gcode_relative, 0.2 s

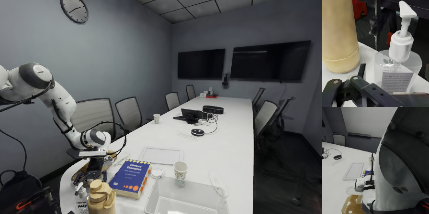R 312 7 96, -73 -55 -41, -60 80 0, 88. Camera 105 -544 649, 81 52 -26, 54 -84 -1

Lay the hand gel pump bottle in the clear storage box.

G91 G1 X-6.8 Y-5.1 Z-3.8 A0.0 B0.0 C0.0 S88.2
